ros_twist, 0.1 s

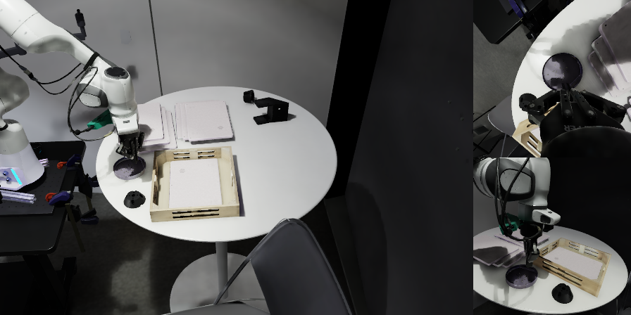R 468 -92 58, -1 1 -100, 46 89 0, 7. Camera 828 -1202 1006, 0 76 -65, 100 0 0

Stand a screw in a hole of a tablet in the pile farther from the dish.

twist: {linear: {x: 0.000, y: 0.000, z: 0.000}, angular: {x: 0.00, y: 0.00, z: 0.00}}
gripper: {position: 0.008}
